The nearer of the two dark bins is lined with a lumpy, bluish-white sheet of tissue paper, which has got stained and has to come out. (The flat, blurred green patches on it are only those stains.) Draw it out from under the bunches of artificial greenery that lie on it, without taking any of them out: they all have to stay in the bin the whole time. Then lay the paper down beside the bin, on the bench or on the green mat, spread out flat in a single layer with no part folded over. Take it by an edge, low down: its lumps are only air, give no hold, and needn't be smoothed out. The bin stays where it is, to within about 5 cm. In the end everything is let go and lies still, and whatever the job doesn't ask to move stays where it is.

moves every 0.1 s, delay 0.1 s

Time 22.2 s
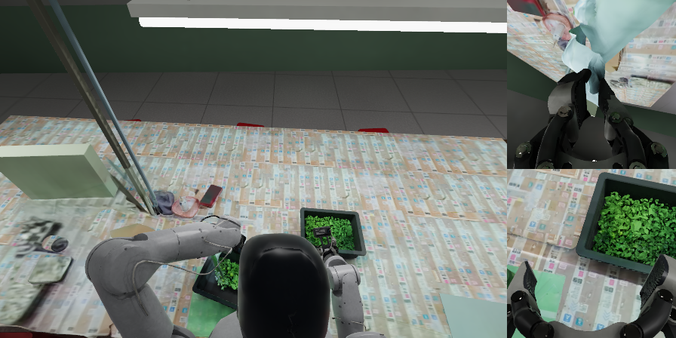C548 R568768382485557581599502517121e578765259 L451731370463583541465528411008e427631303

hold
hold
hold
hold
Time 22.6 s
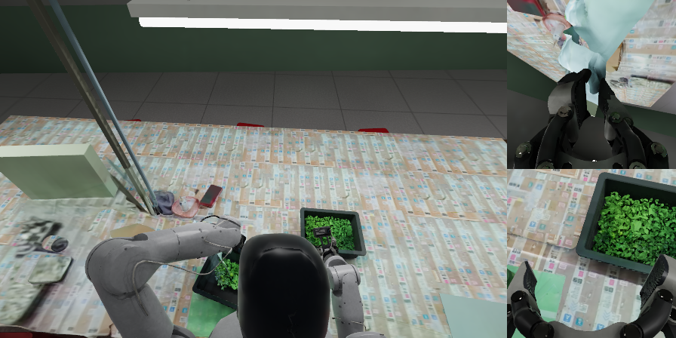C548 R568768382485557581599502517121e578765259 L451731370463583541465528411008e427631303

hold
hold
L493501501501499501493
L486501502501499502493
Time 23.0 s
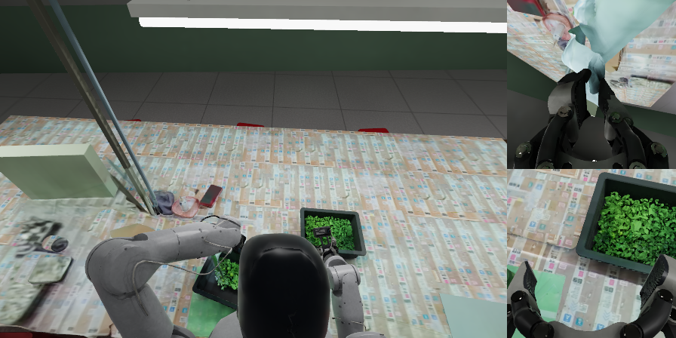C548 R568768382485557581599502517121e578765259 L451731370463583541465528411008e427631303

L473503503502498504493
L465504505502497505493
L470504503502497504493
L470504503502498504493
